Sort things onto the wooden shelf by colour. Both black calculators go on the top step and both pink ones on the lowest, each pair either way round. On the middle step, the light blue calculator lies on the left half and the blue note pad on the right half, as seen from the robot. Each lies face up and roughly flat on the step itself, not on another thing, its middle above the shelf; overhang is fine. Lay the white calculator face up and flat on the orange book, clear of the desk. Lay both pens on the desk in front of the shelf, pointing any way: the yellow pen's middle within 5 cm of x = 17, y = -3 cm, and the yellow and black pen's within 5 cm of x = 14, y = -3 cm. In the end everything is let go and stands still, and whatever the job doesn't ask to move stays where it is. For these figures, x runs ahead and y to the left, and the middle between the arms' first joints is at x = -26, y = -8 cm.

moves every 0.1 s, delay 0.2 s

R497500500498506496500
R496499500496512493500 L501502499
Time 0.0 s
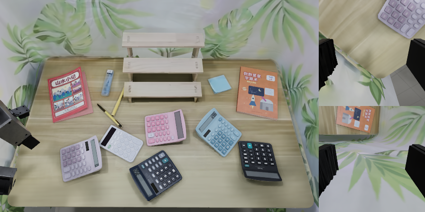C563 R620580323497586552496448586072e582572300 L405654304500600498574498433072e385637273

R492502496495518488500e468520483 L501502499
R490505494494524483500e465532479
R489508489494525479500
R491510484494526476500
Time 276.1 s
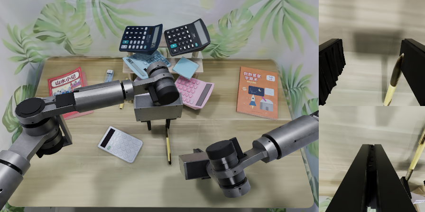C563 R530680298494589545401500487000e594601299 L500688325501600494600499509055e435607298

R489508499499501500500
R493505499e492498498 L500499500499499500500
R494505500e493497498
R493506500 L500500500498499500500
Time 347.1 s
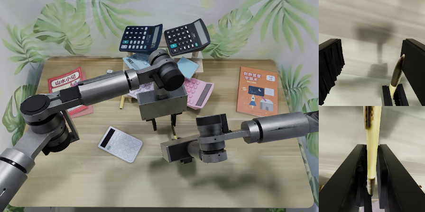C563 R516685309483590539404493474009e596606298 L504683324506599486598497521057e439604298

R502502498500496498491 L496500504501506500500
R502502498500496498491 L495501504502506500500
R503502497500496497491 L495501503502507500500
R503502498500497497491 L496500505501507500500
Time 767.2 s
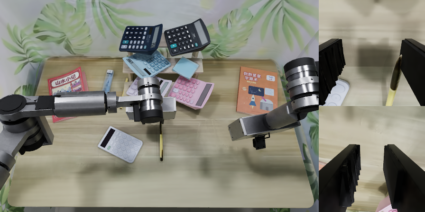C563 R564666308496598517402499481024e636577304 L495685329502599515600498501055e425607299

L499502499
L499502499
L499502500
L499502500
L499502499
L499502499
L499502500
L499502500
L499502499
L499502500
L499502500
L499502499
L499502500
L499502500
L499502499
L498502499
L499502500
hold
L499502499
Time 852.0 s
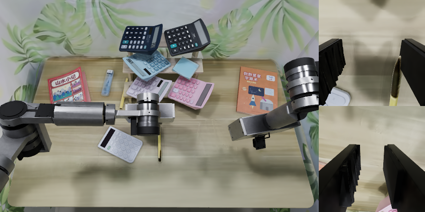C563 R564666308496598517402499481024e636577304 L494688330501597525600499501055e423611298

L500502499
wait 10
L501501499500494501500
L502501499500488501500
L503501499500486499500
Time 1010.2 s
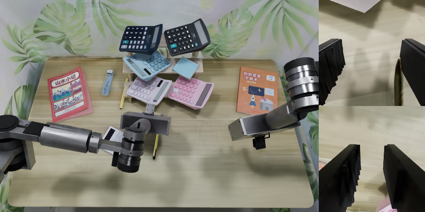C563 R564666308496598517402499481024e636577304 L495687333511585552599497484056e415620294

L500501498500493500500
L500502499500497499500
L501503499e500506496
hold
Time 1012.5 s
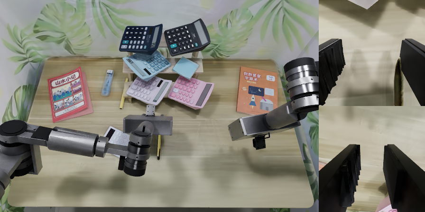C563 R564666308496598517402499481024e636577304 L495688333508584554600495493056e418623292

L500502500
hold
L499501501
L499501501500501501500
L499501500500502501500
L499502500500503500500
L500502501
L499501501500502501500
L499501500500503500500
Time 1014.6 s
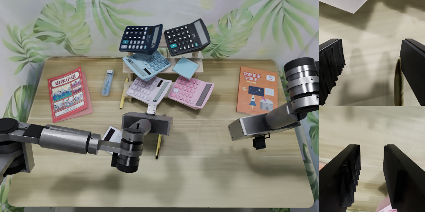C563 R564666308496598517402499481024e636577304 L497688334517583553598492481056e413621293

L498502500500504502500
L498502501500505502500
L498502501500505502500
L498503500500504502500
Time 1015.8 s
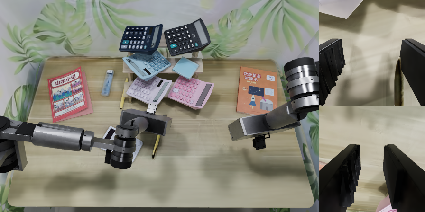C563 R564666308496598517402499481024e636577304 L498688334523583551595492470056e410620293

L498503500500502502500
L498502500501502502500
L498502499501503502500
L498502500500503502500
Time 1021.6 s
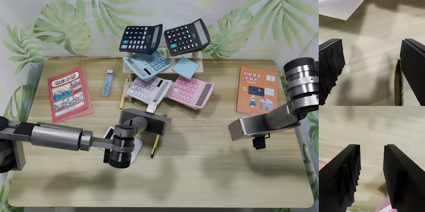C563 R564666308496598517402499481024e636577304 L498689335524583550595492468056e409620293

L498502500
L498502500
L498503500
L498503499
L498502499
L498502500
L498502500
L498502499
L498503499
L499503500
L499502500
L498502499
L498502499
L498502500
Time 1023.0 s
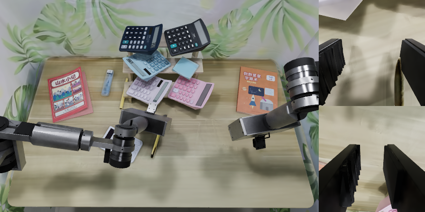C563 R564666308496598517402499481024e636577304 L498689335524583550595492468056e409620293

L498503500
L498503499
L498502499
L498502500
L498502500
L498503499
L498503499
L498502500
L498502500
L498502499
L499502499
L498502500
L498503499
L498503499
L498502500
L498502500
L498502499
L498503499
L498503500
L499502499
L498502499
L498502500
L498503499
L498503499
L499502500
L498502500
L498502499
L498502499
L498503499
L499503500
L499502500
L498502499
L498502499
L498502500
L498503499
L498503499
L498502500
L498502499
L498502499
L499503500
L499503500
L498502499
L498502499
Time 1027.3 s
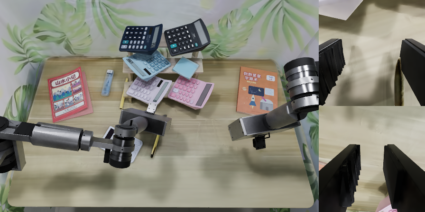C563 R564666308496598517402499481024e636577304 L498689335524583551595492468056e409620293

L498502500
L498502499
L498503499
L498503500
L498502499
L499502499
L498503499
L498503499
L498502500
L498502499
L498503499
L498503500
L498502500
L498502499
L499503499
L499503499
L498502499
L498502500
L498503500
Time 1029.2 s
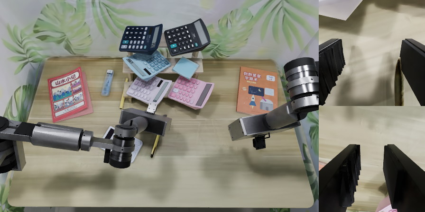C563 R564666308496598517402499481024e636577304 L498689335524583551595492468056e409620293

L498503499
L498502499
L498502500
L498502499
L498502499
L498503500
L498503499
L498502499
L499502499
L499503499
L498503500
L498502500
L498502499
L498503499
L498503499
L498502500
L498502500
L498502499
L498502499
L498503499
L499503499
L498502499
L498502500
L498503500
L498503499
L499502499
L498502499
L498502499
L498503499
L498498499
L498493500
L499493499
L500492500
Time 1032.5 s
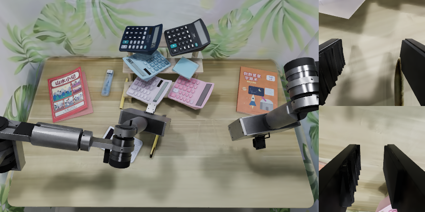C563 R564666308496598517402499481024e636577304 L497689335523583550594494468056e409620293

L500495499500498500500
L500498498500495500500
L500499498501495500500
L500499498501496499500
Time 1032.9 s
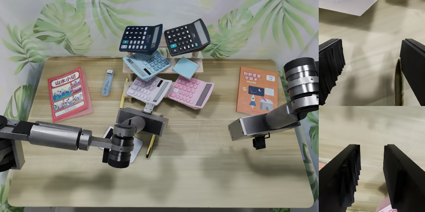C563 R564666308496598517402499481024e636577304 L494688334519584550595497469056e409619293

L500499498500497500500
L500499498500496500500
L500499498501494499500
L500499497501493500500
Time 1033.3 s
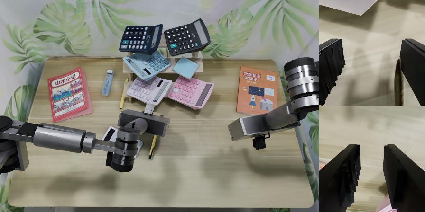C563 R564666308496598517402499481024e636577304 L495687333516584552597497475056e411620293

L500499497500493500500
L501500498500496500500
L500501499501494500500
L500501499501490499500
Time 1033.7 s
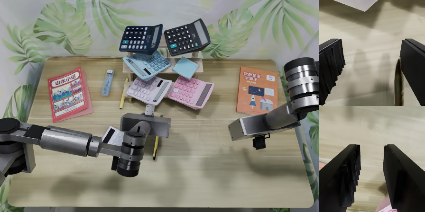C563 R564666308496598517402499481024e636577304 L495687332511583554599497485056e415622293

L501501498500494499500
L501502499
hold
hold
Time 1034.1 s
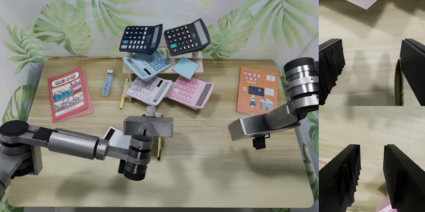C563 R564666308496598517402499481024e636577304 L495687332507583556600496493056e418623292

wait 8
L500503501
L500504501
L500503500
hold
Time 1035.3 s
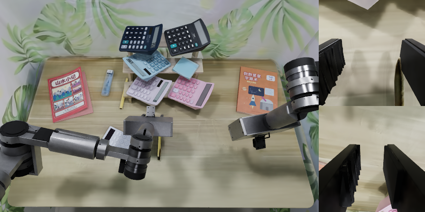C563 R564666308496598517402499481024e636577304 L495688332507582556600496494056e418623292

L500501500
L500502500
hold
hold
hold
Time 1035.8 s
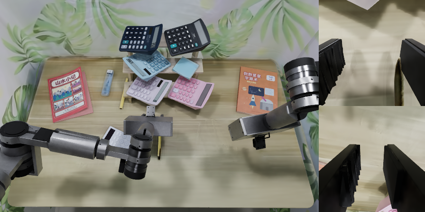C563 R564666308496598517402499481024e636577304 L495688333507582556600495494056e418623292

L499502500
L499502500
hold
L500501500500501501500
L499501500500502501500
L499502500500503500500
L500502500
L499502500500503501500
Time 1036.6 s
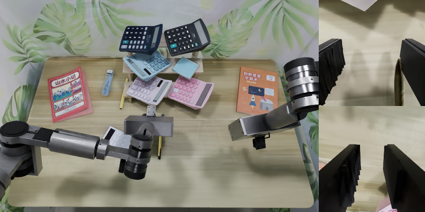C563 R564666308496598517402499481024e636577304 L496688333509582557600495493056e418623292

L499502500500503501500
L499502500500503501500
L500502500500504501500
L499502500500504501500
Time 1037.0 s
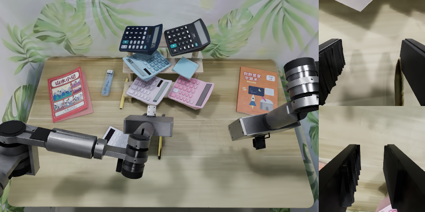C563 R564666308496598517402499481024e636577304 L497688333511582556599493490056e417623292

L499502500500504502500
L499502500500504502500
L499502500500505502500
L498502501500505502500
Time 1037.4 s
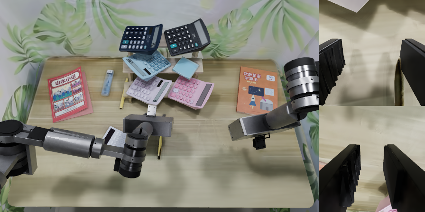C563 R564666308496598517402499481024e636577304 L497688333514582556599492487056e415623292

L498502501500504502500
L498503500500504502500
L499502500500505502500
L498502500500505502500
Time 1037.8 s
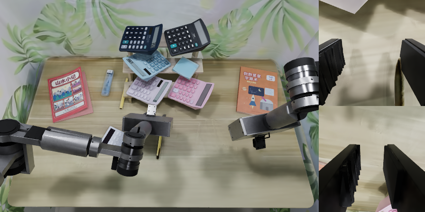C563 R564666308496598517402499481024e636577304 L497688334516582555598492483056e414622292

L498502500500504502500
L498502500500504502500
L499502500501505502500
L499502500501504502500
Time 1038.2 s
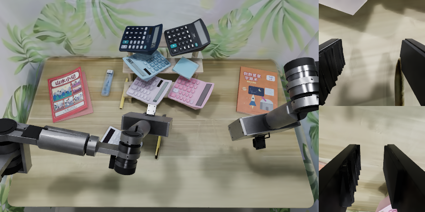C563 R564666308496598517402499481024e636577304 L497688334518582554598492480056e412622293

L499502500500504502500
L498503500500505502500
L498502500500505502500
L498502500500505502500
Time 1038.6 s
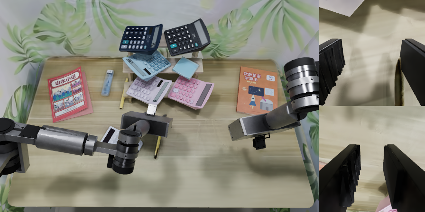C563 R564666308496598517402499481024e636577304 L498688334521582554597491476056e411621293

L491513500500507506500e494504497
L498503501501504502500e497505497
L499503500501504502500
L498503500500504502500
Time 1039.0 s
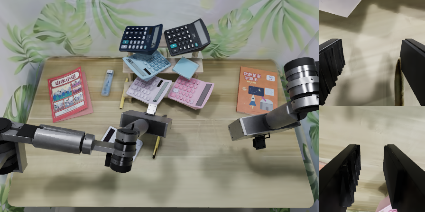C563 R564666308496598517402499481024e636577304 L498688334523582553596491472056e410621293

L498502500500505502500
L497502501501504503500
L497502500501503503500
L498502499500503502500
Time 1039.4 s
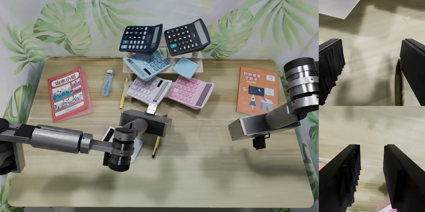C563 R564666308496598517402499481024e636577304 L498688334525582552595491470056e409621292

L498503500500503502500
L498503500501503503500
L498502499501502503500
L498502500501502502500
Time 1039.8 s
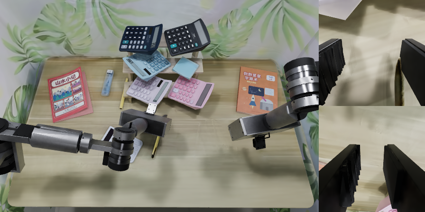C563 R564666308496598517402499481024e636577304 L498688334525582552595491469056e408621293

L498503500500503502500
L498503499500502502500
L498502500501502502500
L498502500501503502500
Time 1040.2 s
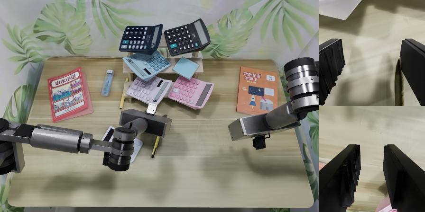C563 R564666308496598517402499481024e636577304 L498688335525582552595491469056e408621293

L498502499500502502500
L498502499500502502500
L498503500500503503500
L498503500500502503500
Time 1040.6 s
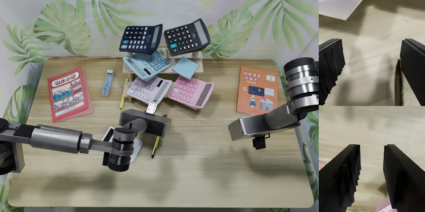C563 R564666308496598517402499481024e636577304 L498688335525581553595491469056e408621292

L498502499501502502500
L498502499501503502500
L498503500500502502500
L498503500
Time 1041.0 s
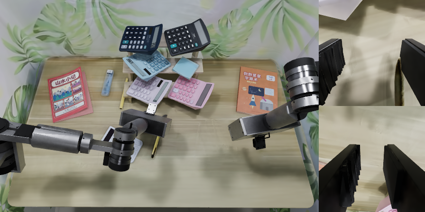C563 R564666308496598517402499481024e636577304 L498688335524582553595492469056e409621293

L498502499501502502500
L498502499501502502500
L498503500500502502500
L498503500500502502500
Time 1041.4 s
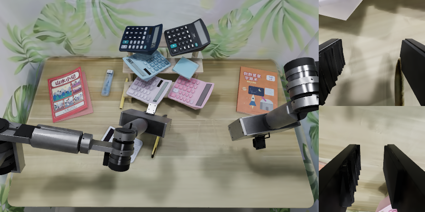C563 R564666308496598517402499481024e636577304 L498688335524581553595492469056e409621292

L498502499500502502500
L498502499500502502500
L498503499501502502500
L498502500501503502500
L499502500500502502500
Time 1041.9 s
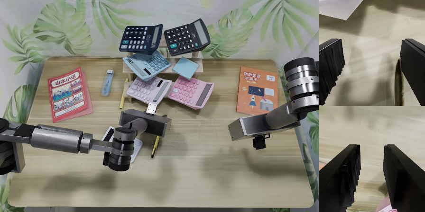C563 R564666308496598517402499481024e636577304 L498688335524581553595492469056e409621293

L498503499500502502500
L498503499500502502500
L498503500500502502500
L498502500501502502500
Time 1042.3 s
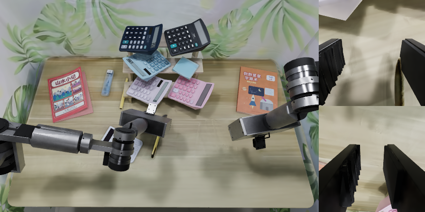C563 R564666308496598517402499481024e636577304 L498689335524582553595492469056e408621292

L498502499501502502500
L498502499
L498503500
L498503500500502502500
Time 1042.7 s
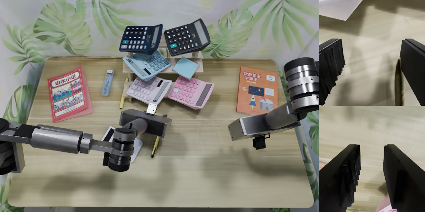C563 R564666308496598517402499481024e636577304 L498688335524581553595492469056e408621292

L498502499500502502500
L498502499500502502500
L498503500500502502500
L498503499500502502500
L498502499501502502500
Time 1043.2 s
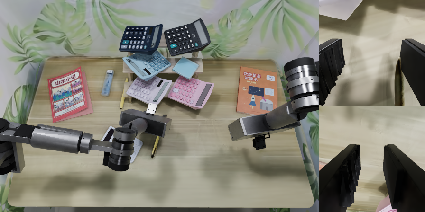C563 R564666308496598517402499481024e636577304 L498689335524582552595492469056e408621292

L498502500501502502500
L498503499500502502500
L498503499500502502500
L498502500500502502500
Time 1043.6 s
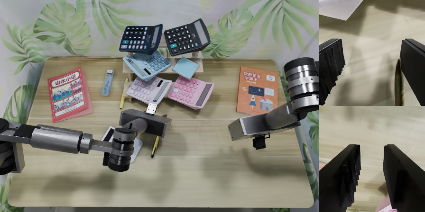C563 R564666308496598517402499481024e636577304 L498689335524581553595492469056e408621292

L498502499500502502500
L499502499501503502500
L499503500501502502500
L498503500
L498502499
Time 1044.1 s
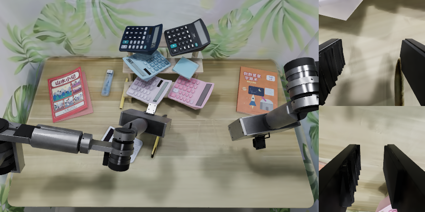C563 R564666308496598517402499481024e636577304 L498688335524581553595492469056e408621292

L500500500500500500500
hold
L499502500
L499502500
L498502499
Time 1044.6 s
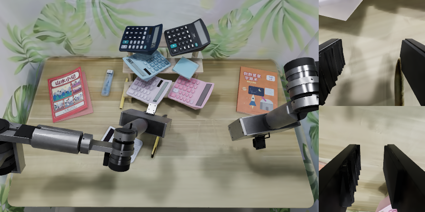C563 R564666308496598517402499481024e636577304 L498688335524581553595492469056e409621292

L498502499
hold
hold
hold
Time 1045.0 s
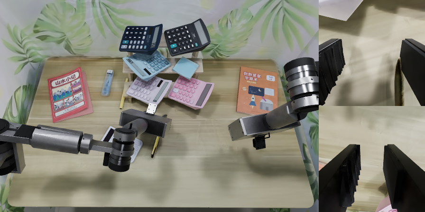C563 R564666308496598517402499481024e636577304 L498688335524581553595492469056e409621292

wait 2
L499502500
L499502500
L499502500
L499502499
L498502499
L499501500
L499502500
L498502499
L499501499
L499502500
L499502500
L499502499
L499502499
L499502500
L498502500
L498502499
L499501499
hold
L499502499
L499502500
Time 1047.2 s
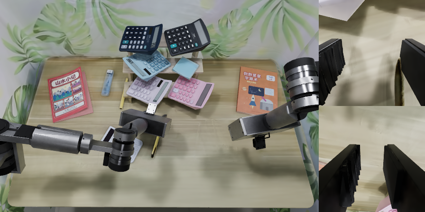C563 R564666308496598517402499481024e636577304 L498689335524581553595492469056e409621292

L499502500
L499502499
L499502499
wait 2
L499502500
L499502500
L499501499
L498501499
L499502500
L499502500
L499502499
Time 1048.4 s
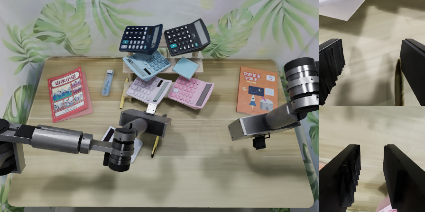C563 R564666308496598517402499481024e636577304 L498689335524581553595492469056e409621292

L499502499
L499501499
L499501500
L499502500
L499502499
L499502499
L499502500
L498502500
L498501499
L499501499
L499502499
L499502499
hold
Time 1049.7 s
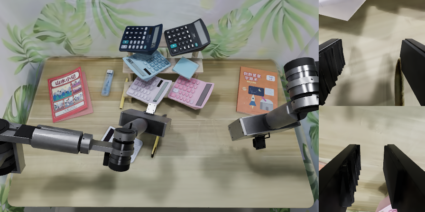C563 R564666308496598517402499481024e636577304 L498689335524581553595492469056e408621292

hold
L499502500
L499502500
L499501499
L499501499
L499502499
L499502500
L499502500
L499501499
L499501499
L499502500
L499502499
L499501499
L499502499
L499502500
hold
L499501499
L499501499
L499502499
L499502499
L499502500
L499501500
hold
L499502499
L499502499
hold
hold
hold
hold
hold
hold
hold
hold
hold
hold
hold
hold
hold
hold
hold
hold
hold
L499501499
L499501499
hold
L499502499
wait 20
L499503500
L500503500
L499502499
L499502499
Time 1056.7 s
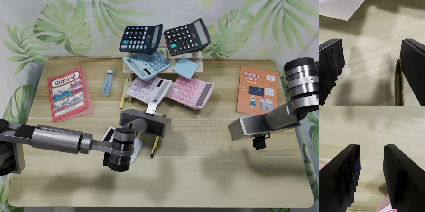C563 R564666308496598517402499481024e636577304 L498689335524581553595492469056e408621292

L499502500
L499502500
hold
L498502499
L498502499
L499502500
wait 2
L499502499
L499501499
hold
L498502500
L499502500
L499502499
L499502499
L499502500
L499502500
L499502499
L499502499
L499502500
L499502500
L499502499
L499501499
L498500499502500500500
L498500499
L499500499501501500500
L499500499502501500500
L498500499
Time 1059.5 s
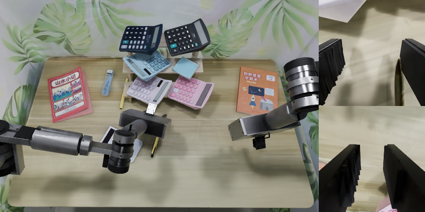C563 R564666308496598517402499481024e636577304 L498688335525580555595492469056e408622292

L498500499501500500500
L499501499502500500500
L499501499
L499500499502501500500
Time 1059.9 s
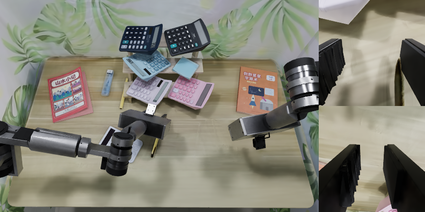C563 R564666308496598517402499481024e636577304 L498687335526578557595492469056e407622291

L499501499
L498502499
L498503499
L499503499
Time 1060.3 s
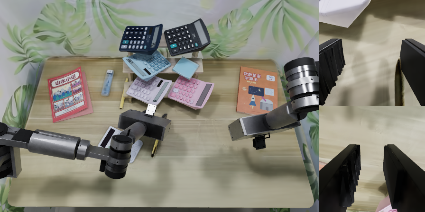C563 R564666308496598517402499481024e636577304 L498686335527576559594492468056e407623291

L498502499
L498502499
L499503499
L499502499
L499502499
